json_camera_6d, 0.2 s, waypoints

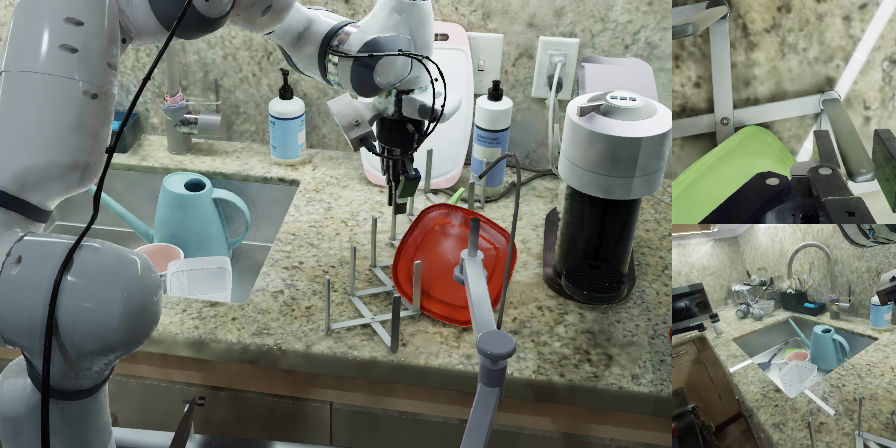R 98 -34 1425, 0 85 53, -27 -51 82, 24. Camera 965, 0 -85 -53
{"arm": {"position": [0.098, -0.034, 1.425], "rotation": [-0.964, 0.141, -0.225, -0.266, -0.508, 0.819], "gripper": 0.024}}

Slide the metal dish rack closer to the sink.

{"arm": {"position": [0.096, -0.037, 1.422], "rotation": [-0.964, 0.141, -0.224, -0.265, -0.509, 0.819], "gripper": 0.000}}
